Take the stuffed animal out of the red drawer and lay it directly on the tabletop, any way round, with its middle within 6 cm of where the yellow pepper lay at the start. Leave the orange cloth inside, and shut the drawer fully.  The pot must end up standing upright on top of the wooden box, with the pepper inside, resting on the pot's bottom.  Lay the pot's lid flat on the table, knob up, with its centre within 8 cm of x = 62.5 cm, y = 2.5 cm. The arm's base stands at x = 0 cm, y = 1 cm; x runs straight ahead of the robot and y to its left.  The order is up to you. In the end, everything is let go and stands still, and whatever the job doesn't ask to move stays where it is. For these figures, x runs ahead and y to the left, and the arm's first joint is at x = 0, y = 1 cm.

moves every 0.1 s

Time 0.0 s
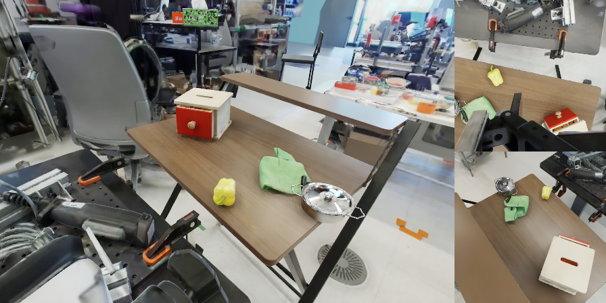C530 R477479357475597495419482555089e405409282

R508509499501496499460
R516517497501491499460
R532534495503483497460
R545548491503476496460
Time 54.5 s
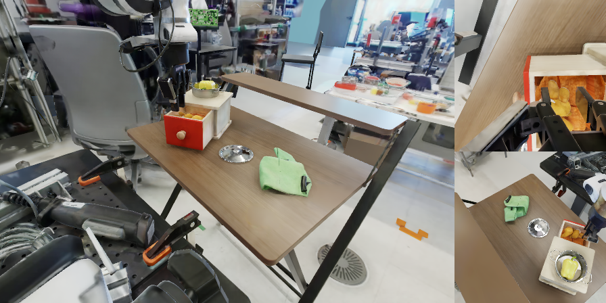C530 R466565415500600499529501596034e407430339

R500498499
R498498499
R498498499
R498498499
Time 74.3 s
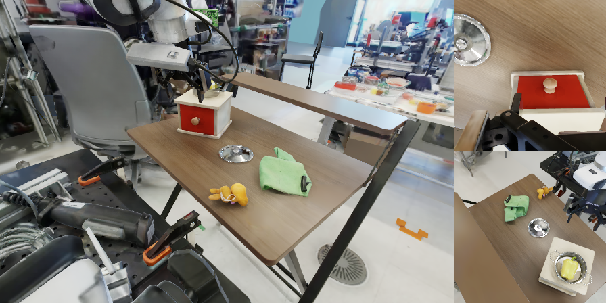C530 R472559412509595530404500529088e420422324

R500503497
R500502498
hold
hold
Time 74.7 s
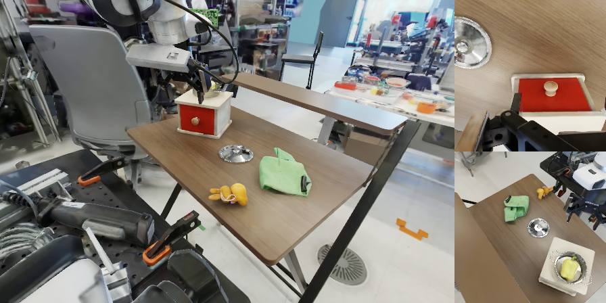C530 R472560411509595529404500529088e420422324

hold
hold
hold
hold
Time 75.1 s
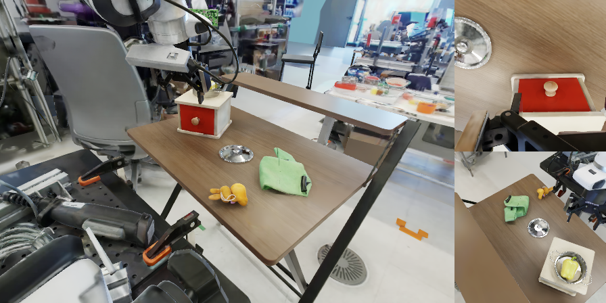C530 R472560411509595529404500529088e420422324

hold
hold
hold
hold
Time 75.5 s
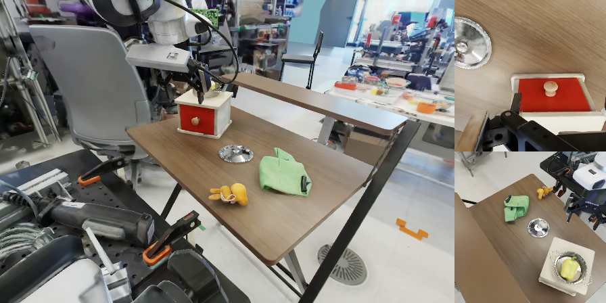C530 R472560411509595529404500529088e420422324

hold
hold
hold
hold
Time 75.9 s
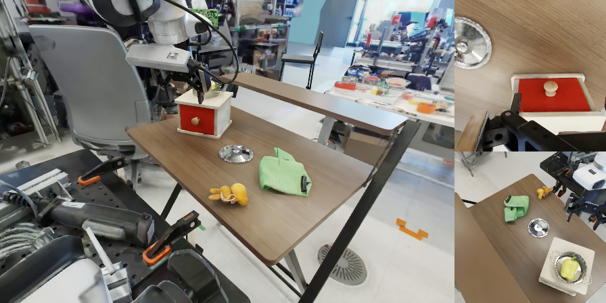C530 R472560411509595529404500529088e420422324

done
